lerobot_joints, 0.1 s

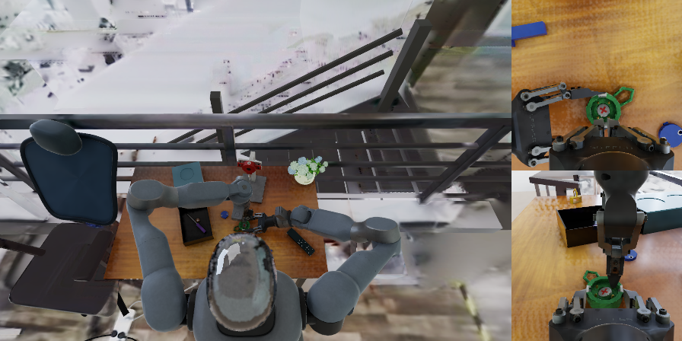R joints 6 44 -77 92 54 7 -24, 415 31 12, 8 86 -50, 99 -10 -1, 52. L joints -34 -66 85 -95 13 -26 63, 427 35 32, 0 -1 -100, 19 98 -1, 7. Camera -94 -32 1268, 55 1 -84, -1 -100 -1
{"right_j1.pos": 5.6, "right_j2.pos": 43.7, "right_j3.pos": -76.9, "right_j4.pos": 92.0, "right_j5.pos": 53.6, "right_j6.pos": 7.3, "right_j7.pos": -23.9, "right_grip.pos": 50, "left_j1.pos": -33.8, "left_j2.pos": -66.4, "left_j3.pos": 84.7, "left_j4.pos": -95.1, "left_j5.pos": 12.6, "left_j6.pos": -26.3, "left_j7.pos": 63.0, "left_grip.pos": 6}

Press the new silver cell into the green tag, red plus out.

{"right_j1.pos": 5.6, "right_j2.pos": 43.7, "right_j3.pos": -76.9, "right_j4.pos": 92.0, "right_j5.pos": 53.6, "right_j6.pos": 7.3, "right_j7.pos": -23.9, "right_grip.pos": 10, "left_j1.pos": -33.4, "left_j2.pos": -66.7, "left_j3.pos": 84.8, "left_j4.pos": -94.5, "left_j5.pos": 12.9, "left_j6.pos": -26.4, "left_j7.pos": 62.7, "left_grip.pos": 6}
